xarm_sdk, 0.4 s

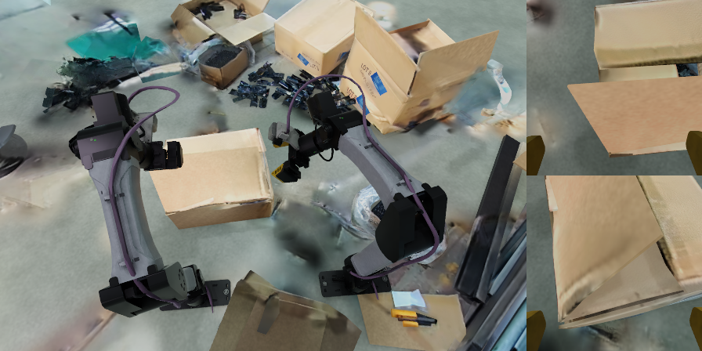R 298 -25 237, 10 76 -64, 99 -15 -1, 94. L 270 283 311, 49 3 -87, 4 -100 -2, 94. Camera -139 40 872, 52 -3 -85, -7 -100 -1
right.set_servo_cartesian([298.2, -25.3, 236.6, -178.7, -49.9, 80.6])
right.set_gripper_position(850)
left.set_servo_cartesian([270.2, 282.7, 311.1, -178.7, -29.3, 1.4])
left.set_gripper_position(850)

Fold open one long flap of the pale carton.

right.set_servo_cartesian([296.2, -19.9, 244.7, -178.6, -52.1, 82.0])
